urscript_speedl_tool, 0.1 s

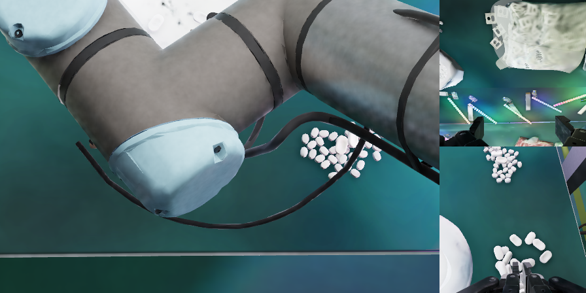R 8 748 212, 26 96 -4, -12 0 -99, 8. L -320 372 276, 0 88 47, -100 0 -1, 87. Camera 790, 8 96 27, 100 -9 0

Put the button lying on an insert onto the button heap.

speedl(in_tool([0.055, -0.021, 0.013, 0.00, -0.07, -0.05]), a=5) # right
rq_move(254) # right
speedl(in_tool([0.000, 0.000, 0.000, 0.00, 0.00, 0.00]), a=5) # left
rq_move(1) # left
